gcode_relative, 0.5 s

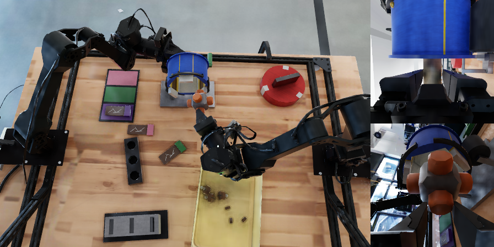R 82 -32 136, 88 45 -14, 0 -31 -95, 25. L 286 21 125, -31 -95 5, 0 -6 -100, 30. Camera -232 -10 863, 37 3 -93, 4 -100 -1

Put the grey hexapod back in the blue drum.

T1 G91 G1 X-2.0 Y23.1 Z-9.2 A5.5 B-0.2 C-0.2 S0.0
T2 G91 G1 X0.0 Y0.0 Z0.0 A0.0 B0.0 C0.0 S0.0
